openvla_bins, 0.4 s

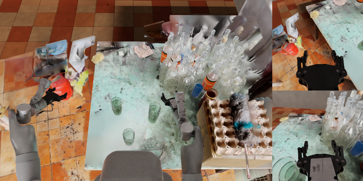R 190 23 1206, -19 -70 69, 98 -17 10, 70. L -429 9 1207, 33 -40 86, 91 36 -18, 70. Camera 1272, 2 -50 -87

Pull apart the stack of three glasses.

112 195 92 140 112 109 255 208 148 124 145 155 155 255
